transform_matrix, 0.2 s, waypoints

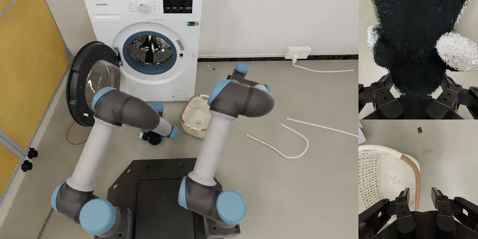R 727 -404 237, -4 19 -98, -38 -91 -16, 38. L 571 76 73, -16 14 -98, 14 -98 -16, 78. Camera -182 -39 1388, 56 -4 -83, -6 -100 0
right matrix: 0.925 -0.377 -0.036 0.727 -0.364 -0.911 0.192 -0.404 -0.106 -0.165 -0.981 0.237; gripper: 0.038
left matrix: 0.977 0.135 -0.162 0.571 0.158 -0.978 0.135 0.076 -0.140 -0.158 -0.977 0.073; gripper: 0.078

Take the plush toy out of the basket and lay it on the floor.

right matrix: 0.926 -0.377 -0.035 0.727 -0.364 -0.911 0.193 -0.404 -0.105 -0.165 -0.981 0.237
left matrix: 0.982 0.142 -0.121 0.579 0.159 -0.977 0.145 0.077 -0.098 -0.161 -0.982 0.093; gripper: 0.038
